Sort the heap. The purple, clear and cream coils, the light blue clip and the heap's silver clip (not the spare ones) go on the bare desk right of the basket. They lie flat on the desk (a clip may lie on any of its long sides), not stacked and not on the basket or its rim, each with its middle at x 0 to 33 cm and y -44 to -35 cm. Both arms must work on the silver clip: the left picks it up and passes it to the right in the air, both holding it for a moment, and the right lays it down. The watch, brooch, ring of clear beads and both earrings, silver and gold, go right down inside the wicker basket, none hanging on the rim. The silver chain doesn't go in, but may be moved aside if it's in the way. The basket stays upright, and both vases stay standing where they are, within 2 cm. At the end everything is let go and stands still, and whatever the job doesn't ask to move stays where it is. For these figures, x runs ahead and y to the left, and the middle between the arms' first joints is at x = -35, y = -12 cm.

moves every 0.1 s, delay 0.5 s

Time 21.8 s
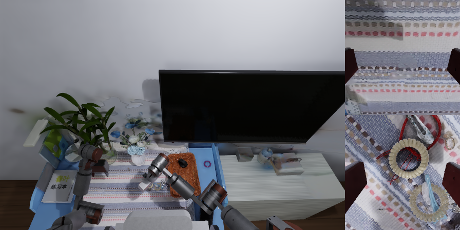C548 R458793365481597518568500574069e541752321 L379787377500600499600500501084e374764317

R496514507
R497513505e505498507
R499511503e507498508
R500508502
R500507500
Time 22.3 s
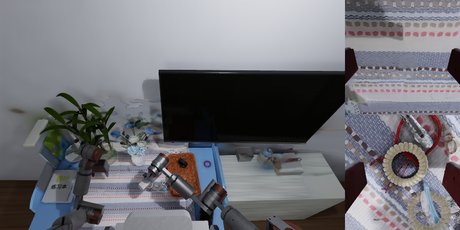C548 R457798368481597518569500572069e541752321 L379787377500600499600500501084e374764317

R500506500
R500505500
R501503500e504499505
R500501500e504498505
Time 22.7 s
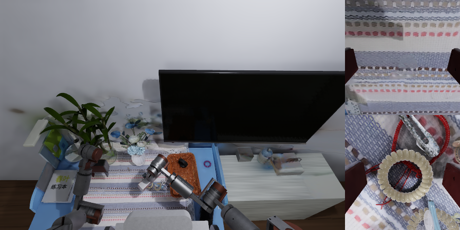C548 R456803369481597518569500573069e541752322 L379787377500600499600500501084e374764317

R500499501
R500499501
R500500500
hold
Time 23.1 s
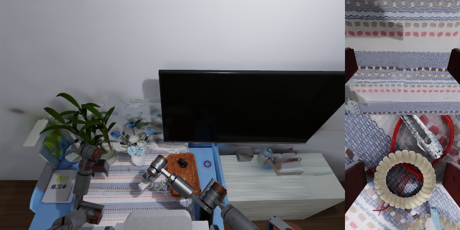C548 R456805369481597518569500573069e542752322 L379787377500600499600500501084e374764317

R500501500
hold
R500501500
R500502500
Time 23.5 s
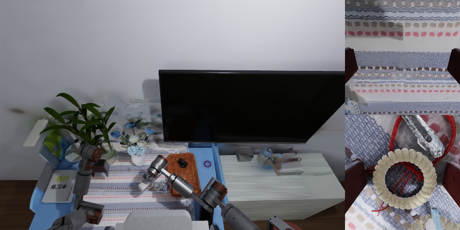C548 R456805369481597518569500573069e542752323 L379787377500600499600500501084e374764317

R500502500
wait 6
R500499500
R501498500
hold
hold
hold
hold
hold
R500500500500500500495
R500500500500500500495
R500500500500500500491
R500500500500500500491
R500500500500500500491
R500500500500500500491
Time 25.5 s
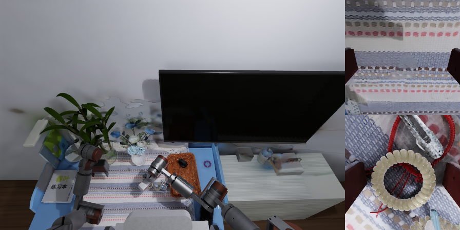C548 R456805370481596518569500573066e543752323 L379787377500600499600500501084e374764317

R500500499500500500491
R500500500500500500491
R500500500500500500495
R500500500500500500495
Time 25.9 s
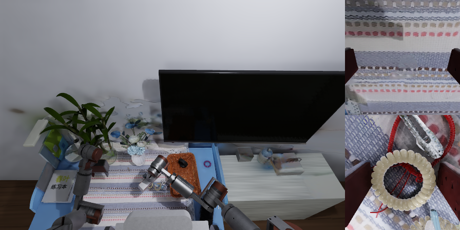C548 R456805370481596518569500573054e543752323 L379787377500600499600500501084e374764317

R500500500500500500495
R500500500500500500506
hold
hold
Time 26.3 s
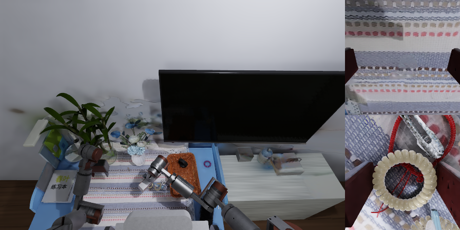C548 R456805369481596518569500573053e543752323 L379787377500600499600500501084e374764317

R500491500
R500482500
R501468500500496500500
R503456501500493500500
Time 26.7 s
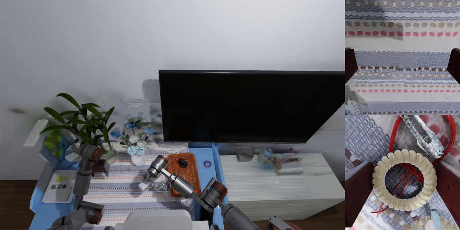C548 R456805369481596518569500573053e543751324 L379787377500600499600500501084e374764317

R516450505500491500500
R528447507500489500500
R544463512500489500500
R556479515501489500500
R562491515500490500500
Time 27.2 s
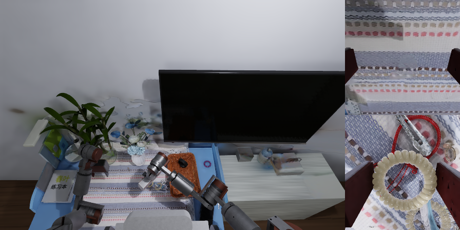C548 R457793369481597517565500576053e544748328 L379787377500600499600500501084e374764317

R564499515500490500500
R565502515500490500500
R564501515500490500500e545511499
R564501515500490500500e542509497
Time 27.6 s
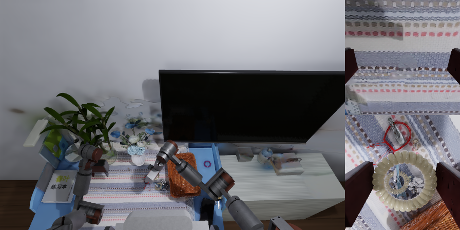C548 R471777373478596514552499586053e552745336 L379787377500600499600500501084e374764317

R564501514499490500500
R565502515500490500500
R564503515500490500500
R559514514500491500500e538504490
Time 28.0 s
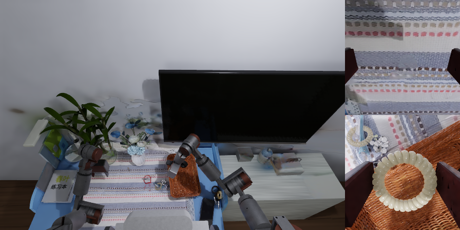C548 R501775381476596510534499594053e577749340 L379787377500600499600500501084e374764317

R553525512500491500500e533509485
R537534507499492499500
R522537505499494499500
R511533502500494500500
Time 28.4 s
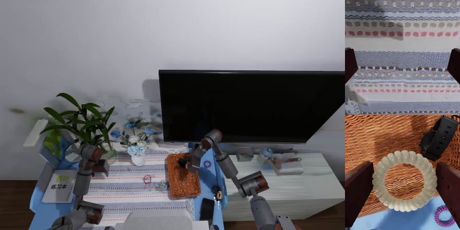C548 R528776387474596506517499599053e596751339 L379787377500600499600500501084e374764317

R506528500500495500500
R502522500500497500500
R501518500500498500500
R500515500
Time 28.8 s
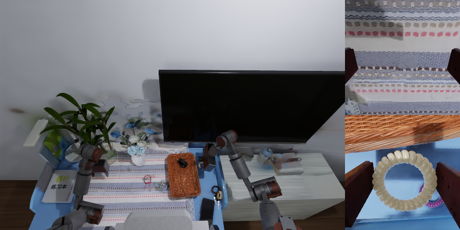C548 R544787392475597502506499600053e607753335 L379787377500600499600500501084e374764317

R500512500
R500509500
R500507500
R500506500
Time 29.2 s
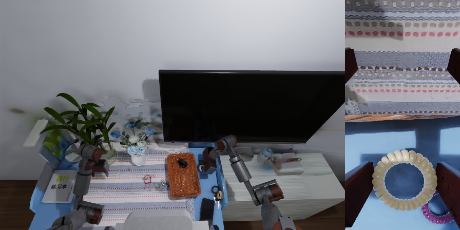C548 R546799392474597500498499600053e610756331 L379787377500600499600500501084e374764317

R500505500e496504497
R500502500
hold
hold
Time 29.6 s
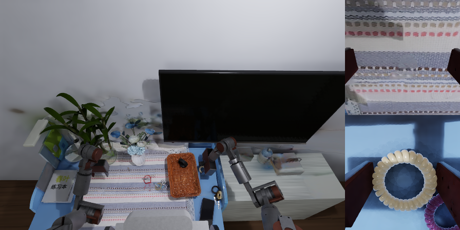C548 R546803392474597500498499600053e610758330 L379787377500600499600500501084e374764317

hold
R500500500500499500514
R500500500500499500513
hold
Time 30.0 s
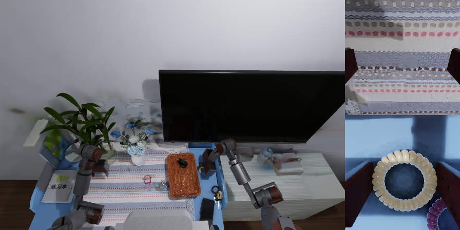C548 R547805392475597500498499600053e609759329 L379787377500600499600500501084e374764317

hold
hold
hold
hold
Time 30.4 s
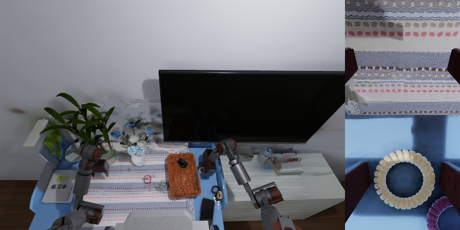C548 R547805392475597500497499600066e609759329 L379787377500600499600500501084e374764317

hold
R500492500
R500483500
R498471499
R495462498500501499500
R479458494500502498500
R465457489
R453472484500500499500
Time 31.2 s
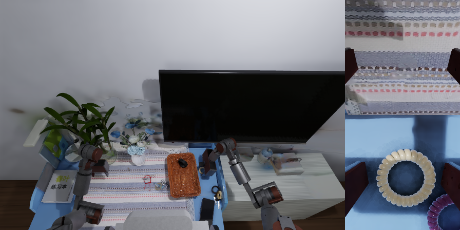C548 R547802392475597500497499600066e608757330 L379787377500600499600500501084e374764317

R446486481500501498500e452501505
R442494479e448504500
R441499478500501499500
R441500478500501498500
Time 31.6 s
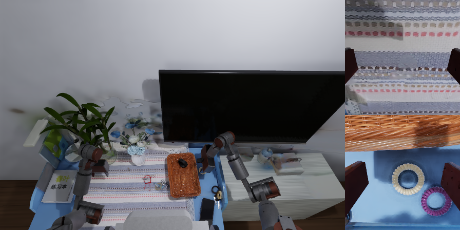C548 R538784389476597500500500600066e601754336 L379787377500600499600500501084e374764317

R441499479500500498500
R442500479500501498500
R441501478
R446509480500500499500
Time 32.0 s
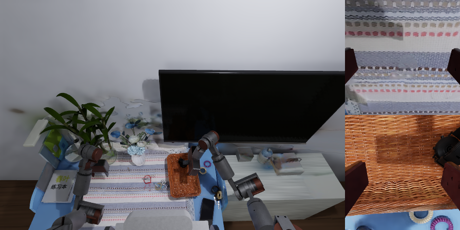C548 R514780380478598501502499600066e582753337 L379787377500600499600500501084e374764317

R451515482500501498500
R466520487
R480523492
R491521496500501499500
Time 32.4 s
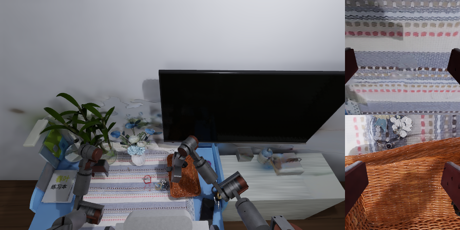C548 R490781370481598501504500600066e563751335 L379787377500600499600500501084e374764317

R496517498
R499509499
hold
hold
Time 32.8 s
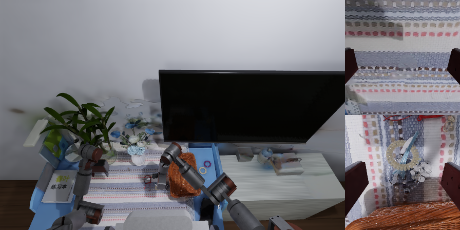C548 R475789364483599501505500600066e552751331 L379787377500600499600500501084e374764317

hold
R497507501
R495515501
R496516501
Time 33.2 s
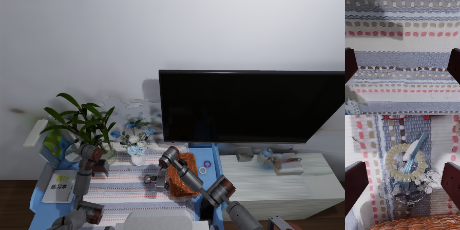C548 R474793363484599501506500600066e552752329 L379787377500600499600500501084e374764317

R496515501
R498512500
R499510500
R500508501e503498504
R500507500e504498505
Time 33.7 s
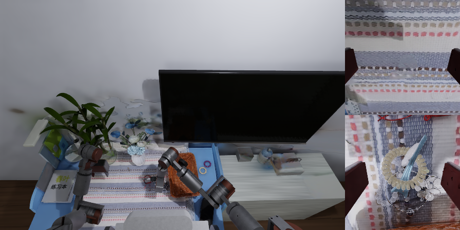C548 R472798364484599501506500600066e551753327 L379787377500600499600500501084e374764317

R500506500
R500504500
R500502500
hold
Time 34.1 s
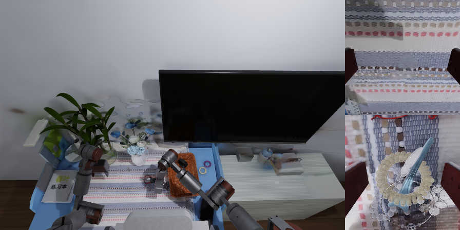C548 R471802364484599501506500600066e551754326 L379787377500600499600500501084e374764317

hold
hold
R500500500500500499495
R500500500500500499495
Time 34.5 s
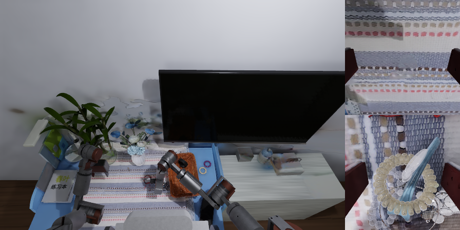C548 R471804364484599502505499600066e552754327 L379787377500600499600500501084e374764317

R500500501500501500491
R500500500500500500491
R500500500500500500491
R500500500500500500491
R500500500500500500491
R500500500500500500491
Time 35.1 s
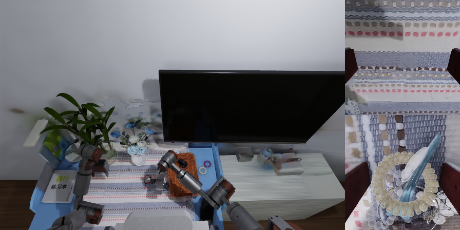C548 R471805364484599501506500600057e552754327 L379787377500600499600500501084e374764317

R500500500500500500495
R500500500500500500495
R500500500500500500495
R500500500500500500506
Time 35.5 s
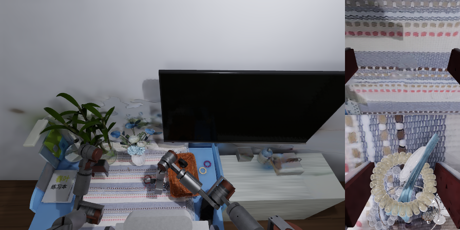C548 R471805364484599501506500600050e552754327 L379787377500600499600500501084e374764317

hold
hold
R499497500
R498495500500500501500
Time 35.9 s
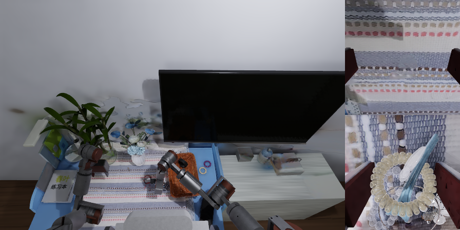C548 R471805364484599501506500600050e552754327 L379787377500600499600500501084e374764317

R497492501501500503500
R497490502501500503500
R491489504501500504500
R484488506502500505500
R481486508502500504500
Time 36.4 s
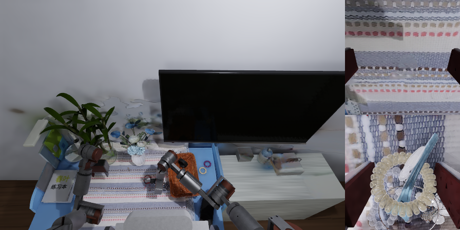C548 R471804364484599502506499600050e552754327 L379787377500600499600500501084e374764317

R479485508501500503500e490486509
R483486507e491486509
R489488505
R494494502
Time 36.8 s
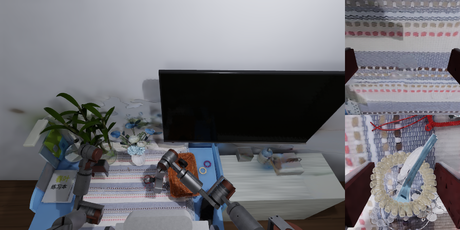C548 R467800365478598503506498600050e551753328 L379787377500600499600500501084e374764317

R498498500
hold
hold
R500491500
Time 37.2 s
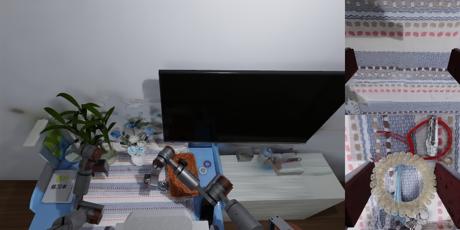C548 R461794368475597504506497600050e548749330 L379787377500600499600500501084e374764317

R500482501
R510472499500500502500
R520464497500499503500
R540474496500499504500
R557484494500499505500
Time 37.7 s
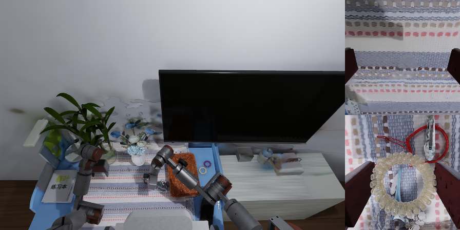C548 R460792368475597504506497600050e548747332 L379787377500600499600500501084e374764317

R563494493500499504500
R564500492500499504500
R565502492500499504500
R565502492499499504500
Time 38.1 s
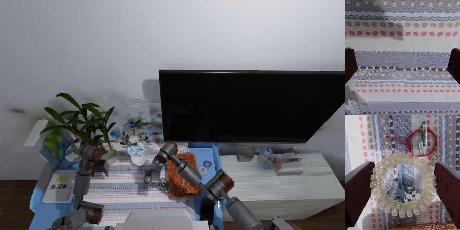C548 R468778367470595504505497600050e555748333 L379787377500600499600500501084e374764317

R564501492499499505500
R564501492500499505500
R564502491500499504500
R565503492499499504500
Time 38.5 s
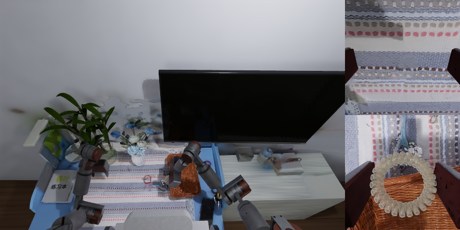C548 R496777364464593504503497600050e577758331 L379787377500600499600500501084e374764317

R560514492499499504500
R556523493500500504500e546511456
R539530494499500504500e533511458
R524535496499500503500
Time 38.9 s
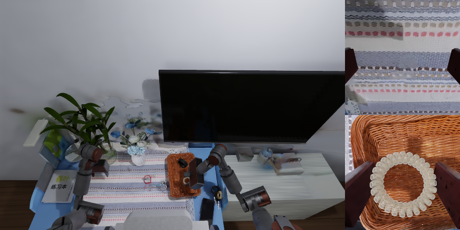C548 R520777362458591502501498600050e598764324 L379787377500600499600500501084e374764317

R514532497
R507528498499500502500
R503522499
R502518498
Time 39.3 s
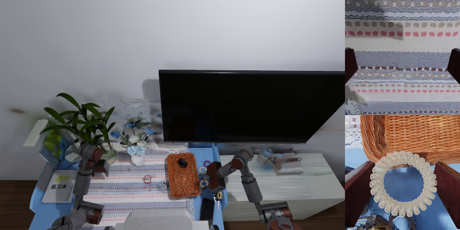C548 R546785359451587501499499600050e619768309 L379787377500600499600500501084e374764317

R501514499
R500512500
R500509500
R500507499
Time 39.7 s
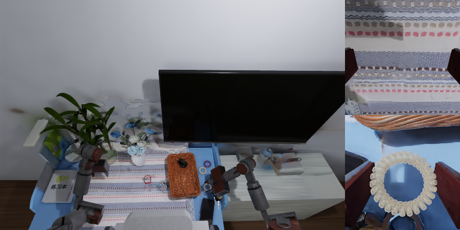C548 R549797358449586499498500600050e624771299 L379787377500600499600500501084e374764317

R500506500
R500505500
R500502500
hold
